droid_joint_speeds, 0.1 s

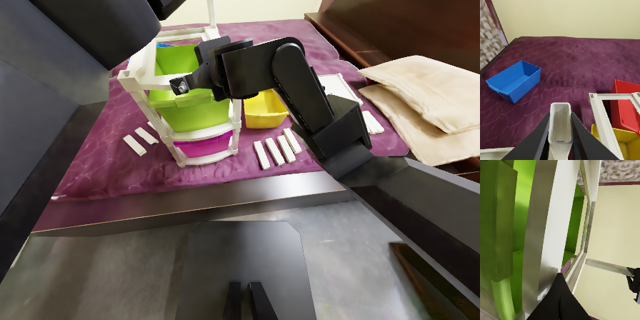R joints -54 2 44 -106 6 59 62, 582 108 408, 76 52 -38, 32 21 92, 0. L joints 95 0 -74 31 66 43 -38, 900 124 556, 91 23 -35, 25 -97 -1, 20. Torso joints 168. Base. Camera 220 26 590, 50 0 -87, 0 -100 0

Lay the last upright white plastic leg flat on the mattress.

[0.00, 0.01, 0.01, -0.01, 0.03, -0.01, -0.02, 1.00, 0.10, 0.00, 0.01, 0.00, 0.00, 0.00, 0.00, 1.00, 0.000, 0.000, 0.000, 0.00]
